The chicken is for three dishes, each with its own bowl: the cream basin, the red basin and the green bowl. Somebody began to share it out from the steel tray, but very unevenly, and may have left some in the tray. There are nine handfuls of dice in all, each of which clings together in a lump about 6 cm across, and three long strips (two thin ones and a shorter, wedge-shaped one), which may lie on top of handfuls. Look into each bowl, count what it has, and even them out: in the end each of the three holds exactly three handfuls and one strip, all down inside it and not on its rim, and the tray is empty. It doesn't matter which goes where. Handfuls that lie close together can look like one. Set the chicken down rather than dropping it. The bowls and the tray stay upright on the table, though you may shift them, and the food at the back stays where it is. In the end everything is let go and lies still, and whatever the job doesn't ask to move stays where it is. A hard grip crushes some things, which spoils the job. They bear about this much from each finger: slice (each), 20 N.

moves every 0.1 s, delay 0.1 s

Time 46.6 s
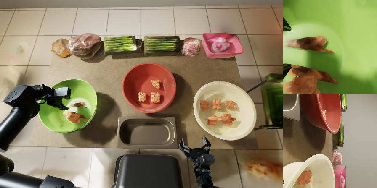C568 R564710279494528596600502506107e566666145 L388724327523597500502500400054e375643246

hold
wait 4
L510502502
L520505503500501500500
L528509504500503499500
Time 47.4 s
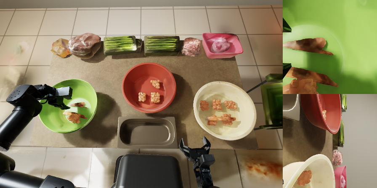C568 R564710279494528596600502506107e566666145 L390725328522598500503500400052e376644247

L527512503
L519519501500502500500
L513523499
L506521498499501500495
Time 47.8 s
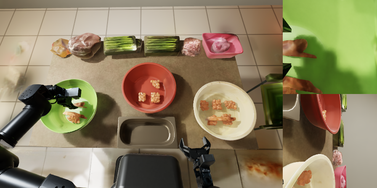C568 R564710279494528596600502506107e566666145 L399731330522597501500501400052e377646250

L503516498499501500495
L501511499499501500490
L501508498499500500490
L500504499500500500490
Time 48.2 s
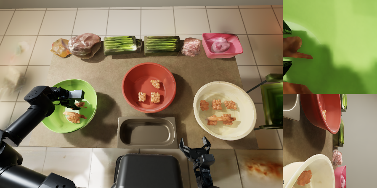C568 R564710279494528596600502506107e566666145 L400737329522597500499500400044e378648252

L500502499500500500490
L500501499500500500490
L500501499500500500490
L500501499500500500490
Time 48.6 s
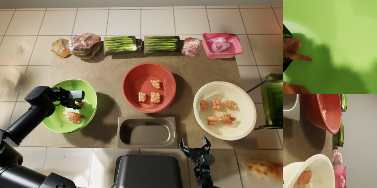C568 R564710279494528596600502506107e566666145 L400737329522598500499500400032e378648252

L500500499500500500490
L500501499500500500490
L500501499499500500495
L500491499499500500495
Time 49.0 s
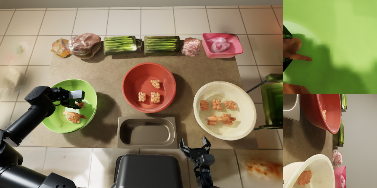C568 R564710279494528596600502506107e566666145 L400737330522598500499500400031e378648251

L500481499500500500495
L501464502501500500505
L501452505
L505453508
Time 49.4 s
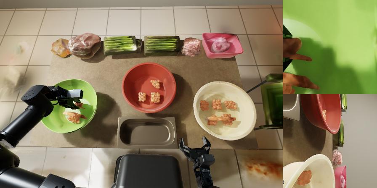C568 R564710279494528596600502506107e566666145 L400729328522598497499498400031e377646249

L507459507
L506476505
L502489505
L500497502
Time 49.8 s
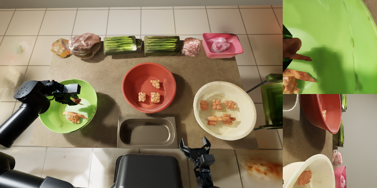C568 R564710279494528596600502506107e566666145 L402717329522598499499499400031e376643248

L500497502
L500497502
L500497502
L500497502
L500498501
hold
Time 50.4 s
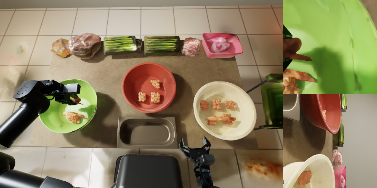C568 R564710279494528596600502506107e566667145 L402717329522598499499499400031e376642248

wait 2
R493503509499499499495 L503485500500497500500
R486506519498498498495 L507471500500495500500
R487501518e528519516 L508474502502497499500
R489498517500497500493e536516518 L511476502501497499500
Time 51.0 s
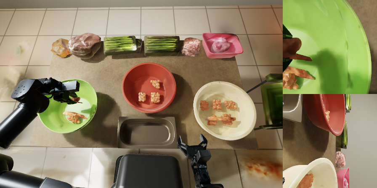C568 R562713283494530595600500506102e568671148 L403710329522598500504499400031e375641247

R486501517498495498494 L513472502500495500500
R486499521499496498500 L517465505501495500500
R490497515e517516517 L513477504501497500500
R491496518499498499495e520519523 L518481505501497500500
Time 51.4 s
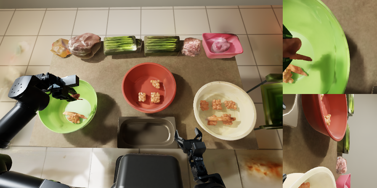C568 R558714289491533594599499510096e577679155 L407699330522598502511499401031e375639247

R487499524497496497495 L524479506500495500500
R489493523499496498500 L523481507
R490491526499496498493 L524485507501498500500
R490492531497495497494 L528486508500495500500
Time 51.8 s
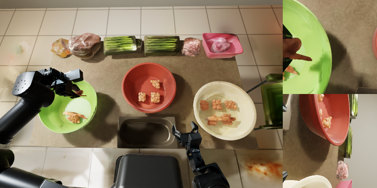C568 R554715297488539591599497514091e583688166 L415692331522598503518499402031e377638252

R492485538497493496490 L536486510501496500500
R496482540497493496493 L536488511501496500500
R503478540498494495500 L537491510501496500500e516507528
R507478539497494495500e513516571 L537493511501496500500e518508528
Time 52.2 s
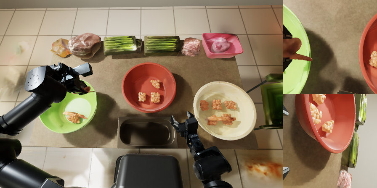C568 R552713309482548586597494524081e586700187 L427687335521598506526500403031e382638260

R514478537496493495500e518506571 L539498509499497499500
R521477537497493493500 L538499509499497499500
R526479532496493493500 L536499511500496500500
R528482527494493494500 L536500512501496500500
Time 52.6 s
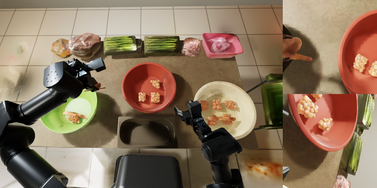C568 R557708320475557578593491536081e594702212 L442686338522597506532499405031e390640271

R534485523494493493500 L536501511501496500500
R535488519494492493500e547460530 L536502511500496500500
R538494514492492492500e551452520 L536504511500496500500
R541498511491491491500 L536505512500496500500
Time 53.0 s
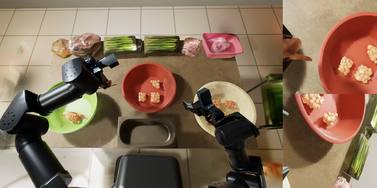C568 R568704327471567568587489549081e609690226 L456686342521597508539500408031e401641281

R540503506491490491500 L535506511500496500500
R540507503490491491500 L533502515501494501500e529469519
R539512500489491490500 L536503516501494501500e534479519
R537513499490490490500 L535506516501496501500
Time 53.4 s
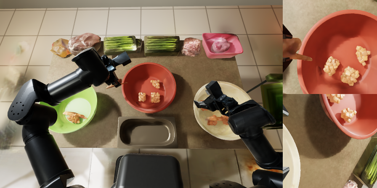C568 R582706328469579552577489563081e624670229 L470689346521597509545499411031e412635288

R534516497489489491500 L532511514501496500500
R531519497489489491500 L532515511500496500500
R525519497490491492500 L531518511499496500500
R520518497491492493500 L531520511499496500500
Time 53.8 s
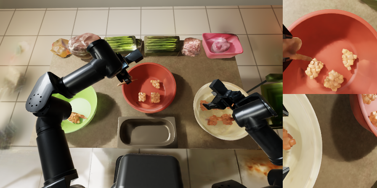C568 R595713326472590534564492576081e629658232 L483693351519597512550501414031e425634294

R515516498493492494500 L528523511499496500500
R512514498493493495500 L527525511499496500500e532503506
R508513498494494496500 L524528512499496500500e530501505
R505512499495495496500 L518528514500496501500
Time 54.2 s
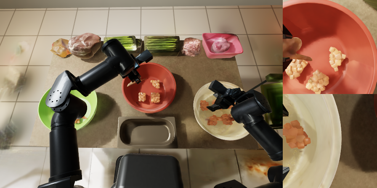C568 R601720324476595521555496583081e628657235 L495702356520597512555500417031e438637296

R504510499496496497500 L515530512500497501500
R503509500496496498500 L513535511499497501500
R503508500497497498500 L510537509499496500500
R501507500497497498500 L507537508499496500500
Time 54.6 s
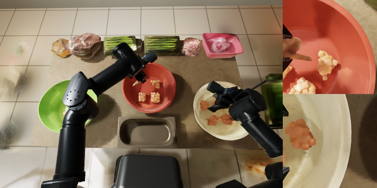C568 R603724324479597513550499587081e627657238 L501713361519597514559500419031e449641296

R500504499 L503535506499497501500
L501531503
L500519501
L499517500500499501500
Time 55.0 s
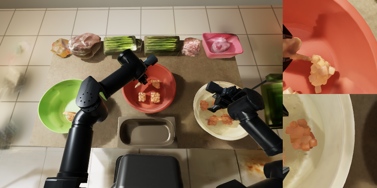C568 R603725324480597511548500588081e627658239 L502725364518597514562500422031e457646295

L500517500500498500500
L501515498
L501512499
L502513499
